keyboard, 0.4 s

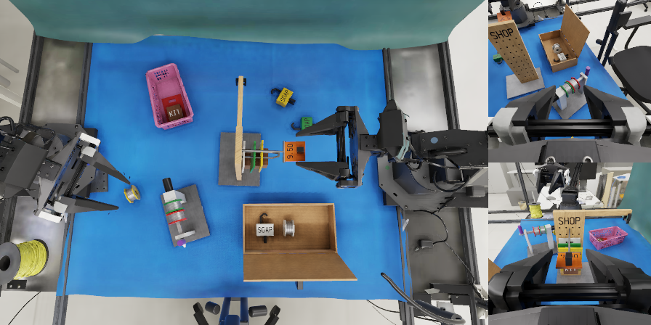R 119 534 130, -99 13 3, 3 1 100, 50. L -227 523 44, 83 44 -34, -37 -1 -93, 43. Camera 771, 1 98 19, 100 -1 0

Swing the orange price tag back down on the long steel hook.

R> f1 x3
